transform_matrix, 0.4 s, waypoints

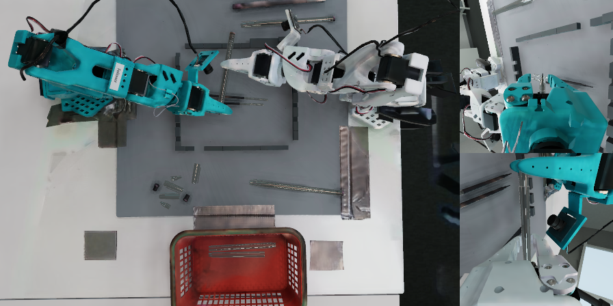R 36 7 65, 14 90 -41, 4 41 91, 8. L -40 12 59, -14 -73 -67, 8 67 -74, 22. Camera -117 -19 865, 1 2 -100, 5 -100 -2
right matrix: -0.989 0.044 0.140 0.036 0.146 0.408 0.901 0.007 -0.017 0.912 -0.410 0.065; gripper: 0.008
left matrix: -0.987 0.076 -0.142 -0.040 0.156 0.668 -0.727 0.012 0.040 -0.740 -0.671 0.059; gripper: 0.022

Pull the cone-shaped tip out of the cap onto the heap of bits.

right matrix: -0.989 0.044 0.140 0.034 0.146 0.405 0.903 0.006 -0.017 0.913 -0.407 0.063; gripper: 0.000
left matrix: -0.987 0.073 -0.141 -0.036 0.154 0.659 -0.736 0.008 0.040 -0.748 -0.662 0.064; gripper: 0.000
